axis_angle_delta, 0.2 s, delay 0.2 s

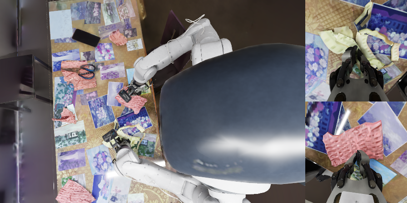R 323 -236 26, 36 33 -87, 68 -73 0, 0. L 382 34 21, 27 -38 -88, -81 -58 0, 0. Camera 204 12 1002, 0 -20 -98, -100 2 0

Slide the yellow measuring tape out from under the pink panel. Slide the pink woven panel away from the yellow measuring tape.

right position: -0.3 -1.4 -0.2; rotation: -0.56 0.62 -0.55 0.8
left position: -0.6 -0.5 0.2; rotation: 0.25 -0.10 -0.96 1.4
